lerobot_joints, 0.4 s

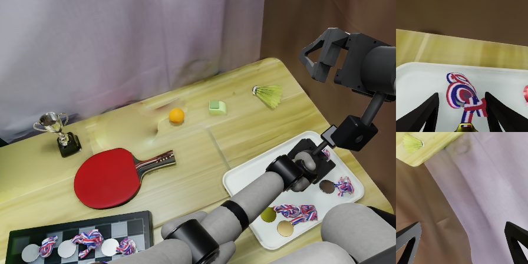R joints 47 68 126 -142 27 -40 -84, 277 -256 449, 79 3 -61, 30 85 43, 89. L joints -3 -32 -70 -47 -4 27 -9, 291 -410 15, 15 -77 -62, -98 -19 -1, 49. Camera 19 72 825, 50 -22 -84, -40 -92 0
{"right_j1.pos": 46.8, "right_j2.pos": 68.0, "right_j3.pos": 126.4, "right_j4.pos": -141.8, "right_j5.pos": 26.5, "right_j6.pos": -39.9, "right_j7.pos": -83.6, "right_grip.pos": 99, "left_j1.pos": -3.4, "left_j2.pos": -31.6, "left_j3.pos": -70.2, "left_j4.pos": -47.4, "left_j5.pos": -4.2, "left_j6.pos": 27.4, "left_j7.pos": -8.6, "left_grip.pos": 55}

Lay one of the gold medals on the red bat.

{"right_j1.pos": 46.8, "right_j2.pos": 68.0, "right_j3.pos": 126.4, "right_j4.pos": -141.8, "right_j5.pos": 26.5, "right_j6.pos": -39.9, "right_j7.pos": -83.6, "right_grip.pos": 99, "left_j1.pos": -3.0, "left_j2.pos": -32.1, "left_j3.pos": -69.9, "left_j4.pos": -46.8, "left_j5.pos": -4.6, "left_j6.pos": 27.0, "left_j7.pos": -8.9, "left_grip.pos": 44}
